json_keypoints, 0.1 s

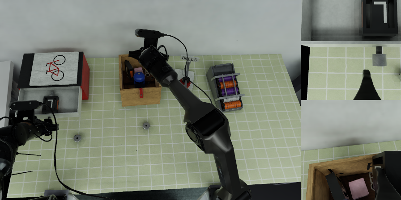R 533 -53 171, 63 -1 -78, -10 -99 -6, 18. L 264 322 140, 44 1 -90, 2 -100 0, 45. Camera -1 -7 909, 41 -6 -91, -5 -100 4
{"right": {"points": [457.5, -51.4, 264.3, 535.0, -33.8, 172.4, 531.3, -71.6, 169.9]}, "left": {"points": [212.0, 321.4, 248.3, 265.0, 289.9, 140.4, 263.6, 355.0, 140.3]}}

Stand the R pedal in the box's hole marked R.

{"right": {"points": [456.3, -50.0, 238.5, 527.3, -41.8, 141.4, 524.8, -65.9, 140.5]}, "left": {"points": [211.8, 321.4, 248.2, 264.8, 290.3, 140.2, 263.4, 354.6, 140.1]}}
